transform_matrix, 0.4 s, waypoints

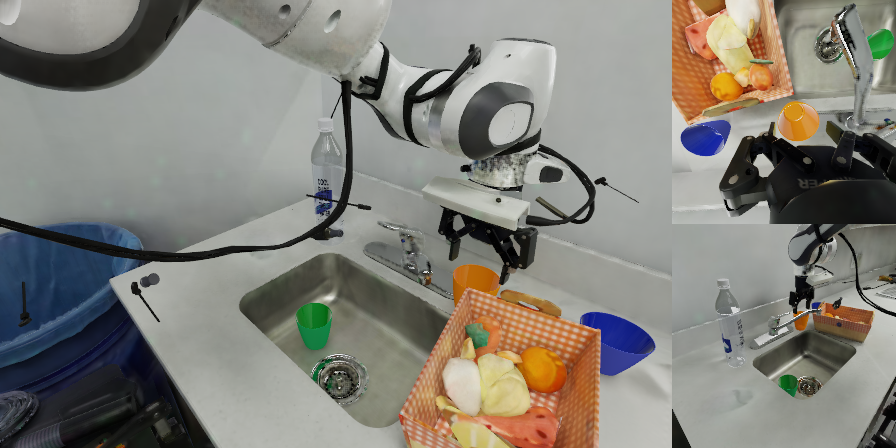R 693 -154 246, 0 0 -100, 4 100 0, 87. Camera 193 -345 614, 60 64 -49, 72 -69 -3
matrix: -0.999 0.043 -0.003 0.693 0.043 0.999 0.003 -0.154 0.003 0.003 -1.000 0.246; gripper: 0.087

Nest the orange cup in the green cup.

matrix: -0.999 0.044 -0.003 0.696 0.044 0.999 0.003 -0.155 0.003 0.003 -1.000 0.212; gripper: 0.088
